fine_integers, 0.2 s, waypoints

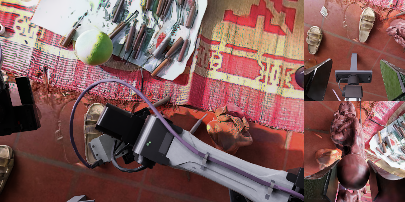R 219 27 367, 8 23 -97, 94 30 15, 48. L 273 288 508, 39 0 -92, -1 -100 0, 86. Camera 179 11 1090, 15 -2 -99, -12 -99 0
21914,2659,36664,-17839,-24695,-3628,4848,27263,28843,50768,30761,-115,6257,8649

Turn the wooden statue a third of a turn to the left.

21615,1856,35398,-18478,-25325,-3078,1036,27263,28843,50768,30756,-110,6273,8700
